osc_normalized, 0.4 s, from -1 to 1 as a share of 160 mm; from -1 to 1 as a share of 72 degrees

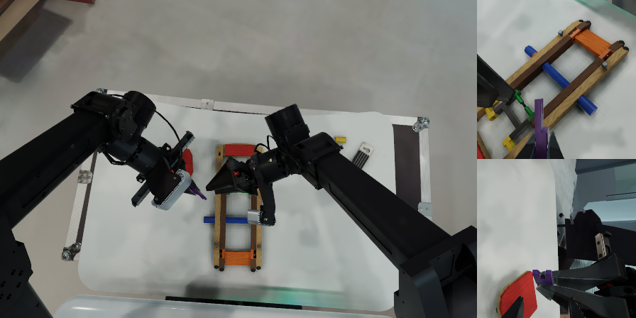R 306 51 138, -35 85 -39, 3 43 90, 30. L 305 101 118, -36 -69 -62, -77 59 -22, 7. Camera 226 3 759, 22 1 -98, 7 -100 0

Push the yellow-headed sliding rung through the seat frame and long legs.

[0.000, -0.004, -0.001, 0.000, 0.000, 0.000, 0.32, 0.000, 0.000, 0.000, -0.003, -0.001, 0.001, 1.00]
